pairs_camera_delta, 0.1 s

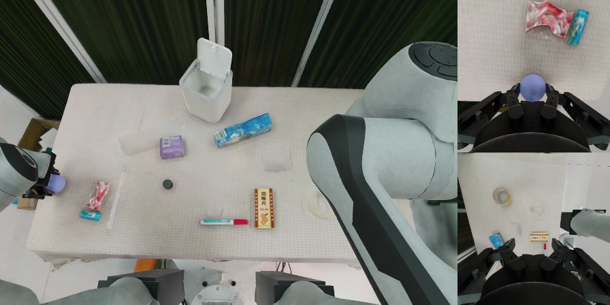R 224 27 585, -2 39 92, -2 92 -39, 85. L -562 96 834, -3 38 92, -2 92 -38, 56. Camera 853, 2 -38 -93

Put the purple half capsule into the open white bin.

L: position x=+48 y=-47 z=-42 rotation rx=+0.3 ry=-1.5 rz=-5.3 grip=-40
